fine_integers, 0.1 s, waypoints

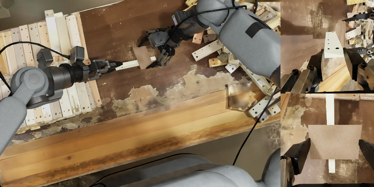R 429 -88 87, -8 67 -74, 99 10 -1, 75. L 414 3 116, 8 -78 -62, 6 -62 79, 30. Camera 136 4 1257, 15 -4 -99, -26 -96 0
42890,-8793,8691,-16909,-18603,-6344,7505,41428,326,11580,22353,1153,600,2996

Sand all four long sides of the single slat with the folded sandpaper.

42007,-5746,9837,-16913,-18599,-6375,3464,41455,346,11570,22364,1290,451,0
